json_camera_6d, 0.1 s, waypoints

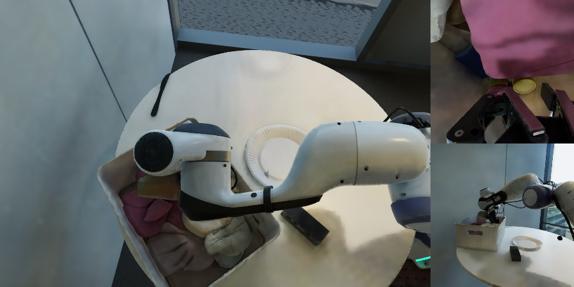R -109 36 868, -1 6 100, -99 -12 0, 45. Camera 865, 0 -47 -88
{"arm": {"position": [-0.109, 0.036, 0.868], "rotation": [-0.117, 0.991, -0.065, -0.993, -0.118, -0.004], "gripper": 0.045}}

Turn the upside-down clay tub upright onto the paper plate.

{"arm": {"position": [-0.109, 0.042, 0.894], "rotation": [-0.117, 0.991, -0.065, -0.993, -0.118, -0.003], "gripper": 0.045}}
